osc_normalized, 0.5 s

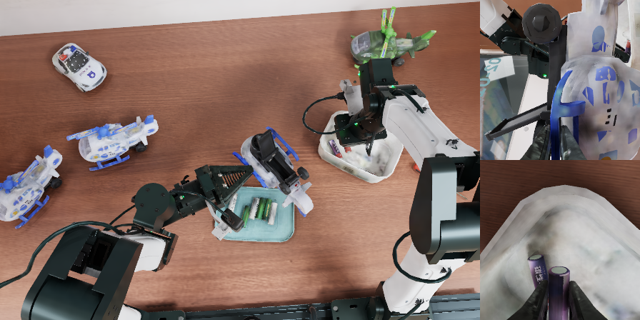R 385 -232 49, 14 11 -98, 13 -99 -9, 13. L 274 8 182, 36 -93 3, 2 -3 -100, 6. Camera 54 33 900, 32 -2 -95, -6 -100 0

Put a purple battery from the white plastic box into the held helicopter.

[-0.267, 0.308, 0.527, 0.007, -0.066, 0.256, 0.83, 0.000, 0.000, 0.000, 0.000, 0.000, 0.000, 1.00]
